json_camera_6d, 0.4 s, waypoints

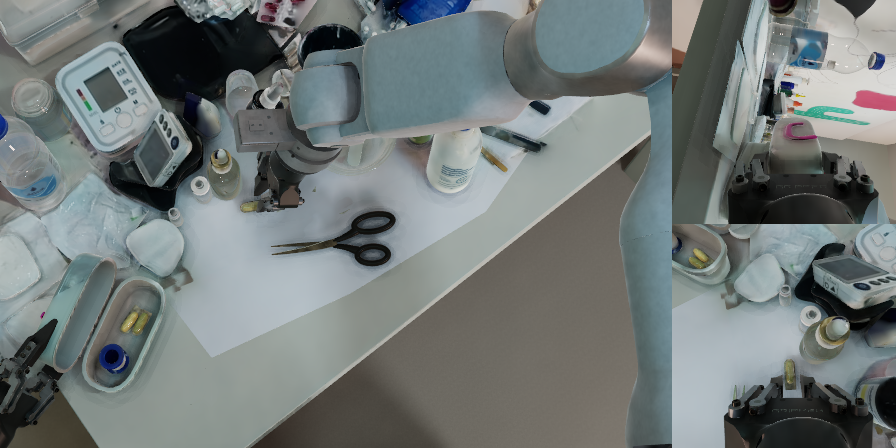R -99 -29 1313, -34 33 88, -15 -94 29, 20. L -322 128 1205, 54 -82 21, -16 -35 -92, 62. Camera 1262, 0 -29 -96
{"right": {"position": [-0.099, -0.029, 1.313], "rotation": [-0.929, 0.034, -0.370, -0.150, -0.945, 0.291], "gripper": 0.020}, "left": {"position": [-0.322, 0.128, 1.205], "rotation": [-0.828, -0.460, 0.320, -0.163, -0.349, -0.923], "gripper": 0.062}}

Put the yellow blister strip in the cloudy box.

{"right": {"position": [-0.099, -0.027, 1.319], "rotation": [-0.929, 0.035, -0.369, -0.152, -0.944, 0.294], "gripper": 0.022}, "left": {"position": [-0.322, 0.128, 1.205], "rotation": [-0.828, -0.460, 0.320, -0.163, -0.349, -0.923], "gripper": 0.021}}
